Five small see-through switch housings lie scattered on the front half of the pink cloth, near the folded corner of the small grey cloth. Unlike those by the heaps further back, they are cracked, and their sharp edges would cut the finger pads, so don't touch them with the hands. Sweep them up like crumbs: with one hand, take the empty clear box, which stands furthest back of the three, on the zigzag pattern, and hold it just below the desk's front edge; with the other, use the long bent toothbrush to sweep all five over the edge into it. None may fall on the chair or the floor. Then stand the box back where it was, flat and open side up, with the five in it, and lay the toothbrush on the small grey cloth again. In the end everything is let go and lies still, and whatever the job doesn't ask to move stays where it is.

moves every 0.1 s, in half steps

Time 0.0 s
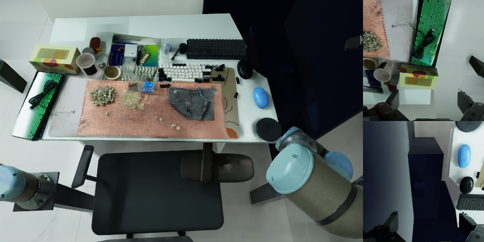C565 R651658392500588548400501498087 L326656380499588548400501497088

R490506499498494500500 L510506505
R480512498498488498500 L521514510
R452528497492472495500 L548534525502500500500
R432540495491462493500 L568548537504502500500
R402558494485444490500 L595566552506502501500
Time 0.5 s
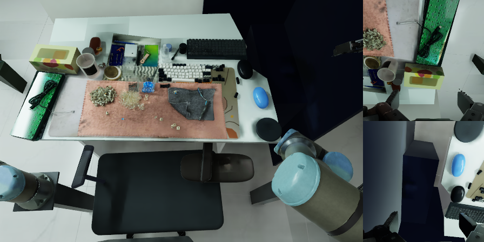C565 R641663391495590543402504479087 L335662385500587550400501498088

R386570490485436488500 L605574557506502501500
R376576491481428488500 L612580560506502501500
R376574489483428488500 L612578560506502501500
R380572491481428488500 L614578560506502501500
R382572490483426488500 L614580560506502501500
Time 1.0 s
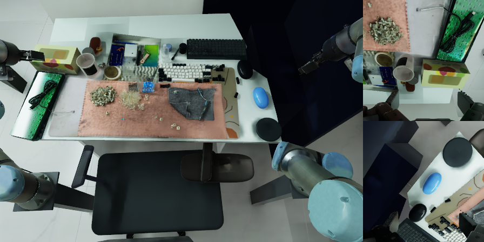C565 R617678389485595526425506434087 L358678397500584554400501499088

R386572490481426486500 L612580560506502501500
R388568490483426486500 L612580560506502501500
R384572492487426487500 L612578560506502501500
R380574493491424489500 L612580560506504501500
R370582492497422490500 L612578560508504501500
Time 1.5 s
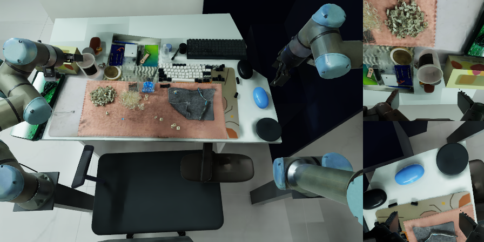C565 R587697386486599504481501402087 L386698412501581558400501501088

R362588490499418490500 L612580560508502501500
R362588490503416490500 L614578560506502501500
R366588490503416490500 L612578560506502501500
R374582493505416490500 L611582558506502501500
R376580493505416490500 L607588555508502501500
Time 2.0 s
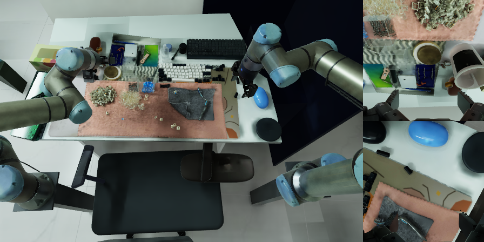C565 R557716384493600499546502411087 L412716426502578563400500503088

R382582494505416490500 L593592548
R386584494505418490500 L582590543
R404584496503430492500 L567588533
R416580497503440494500 L559586530
R434582499502460498500 L540568520
